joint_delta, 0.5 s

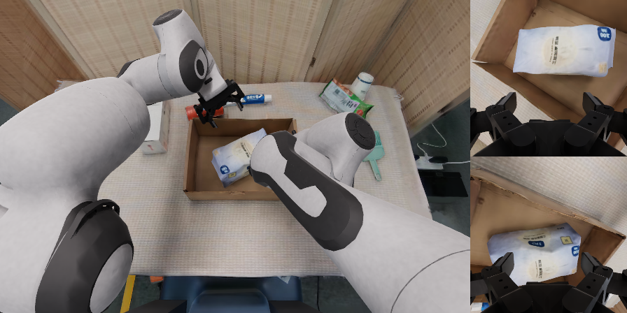R joints 2 -8 10 -148 41 147 90, 463 -116 190, 16 37 -91, -42 86 28, 85. L joints -16 30 1 -92 -25 117 102, 628 -8 190, -14 -36 -92, -52 82 -24, 85. Camera 203 -33 852, 40 0 -92, 1 -100 0

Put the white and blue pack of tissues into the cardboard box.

R500501500502500500500500
